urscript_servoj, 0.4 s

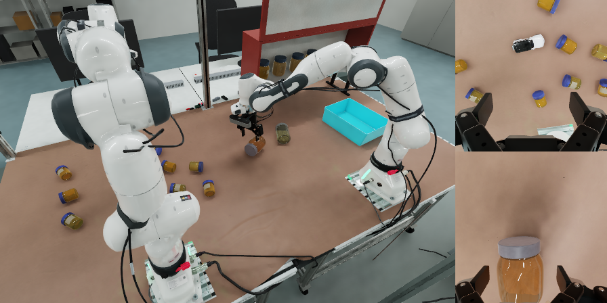R joints 47 35 -2 -93 3 121 -72, 447 -48 108, -13 -6 -99, 89 44 -14, 88. L joints 0 -2 -2 -101 4 97 10, 540 516 419, -5 7 -100, -24 -97 -6, 88. Camera -399 491 950, 66 -31 -69, -42 -91 1
servoj([0.8279, 0.6139, -0.0363, -1.6224, 0.0511, 2.1117, -1.2637]) # right
rq_move(0) # right
servoj([-0.0022, -0.0320, -0.0336, -1.7664, 0.0710, 1.6857, 0.1763]) # left
rq_move(0) # left

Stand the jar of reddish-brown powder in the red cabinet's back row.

servoj([0.8300, 0.6033, -0.0372, -1.6411, 0.0138, 2.0858, -1.2687]) # right
